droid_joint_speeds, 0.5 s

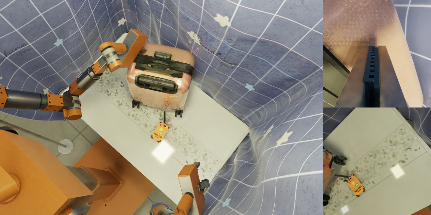R joints 123 -86 -64 -136 9 136 20, 391 -380 398, 58 3 -81, -50 -77 -39, 88. L joints -127 -115 114 -92 22 104 -111, 644 160 419, 57 -1 -82, 82 -1 57, 0. Camera 269 -284 1439, 21 19 -96, 67 -75 0

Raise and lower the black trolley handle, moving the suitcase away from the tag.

[0.00, 0.00, 0.00, 0.00, 0.00, 0.00, 0.00, 0.00, 0.02, 0.07, 0.08, 0.00, -0.07, -0.02, -0.09, 1.00]
